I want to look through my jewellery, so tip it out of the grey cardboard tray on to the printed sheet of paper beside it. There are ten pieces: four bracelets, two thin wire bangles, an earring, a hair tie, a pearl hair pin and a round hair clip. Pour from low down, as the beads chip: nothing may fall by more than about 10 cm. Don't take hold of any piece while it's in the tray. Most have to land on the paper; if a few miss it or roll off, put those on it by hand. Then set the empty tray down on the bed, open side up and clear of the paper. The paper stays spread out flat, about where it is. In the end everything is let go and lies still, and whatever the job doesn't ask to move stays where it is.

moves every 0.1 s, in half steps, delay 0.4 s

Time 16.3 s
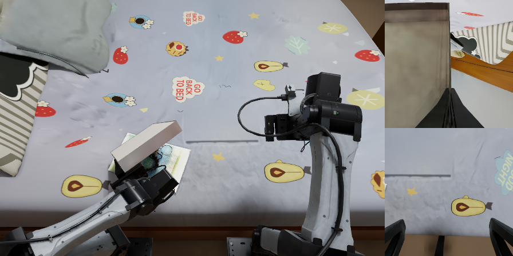C556 R566640346499588548600499503098 L440666333437517576423502436002

hold
hold
hold
hold
L504496502499502491498
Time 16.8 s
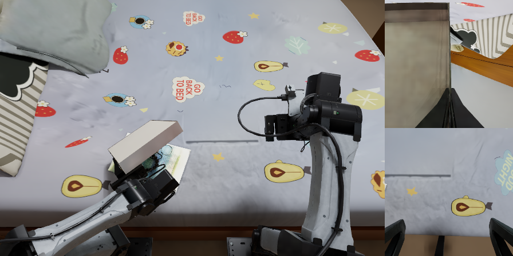C556 R566640346499588548600499503098 L440664333436511576424503435002

L507494505501502481498
L517490506498504464498
L529490506499508450498
L544494505498510436498
L557500502499514429498
L572506500496516424498
L581510497493516423498
L591512494488516424498
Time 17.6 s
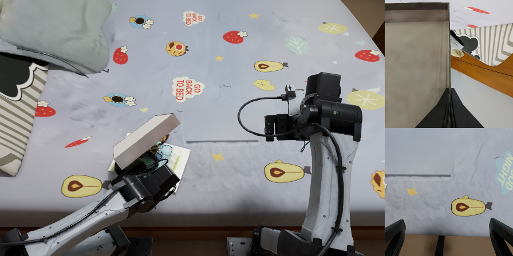C556 R566640346499588548600499503098 L443660334440520577424514437002

L599516492484516424498
L607524489480516426498
L614528485476516426498
L622530483473514425498
L627530480472512426498
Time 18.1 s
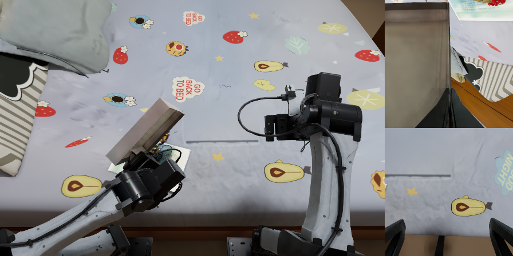C556 R566640346499588548600499503098 L457658335461542582431546444002

L632534477469510426498
L635536473465510428498
L635540471462510430498
L636540468458508432498
L637544465455508434498
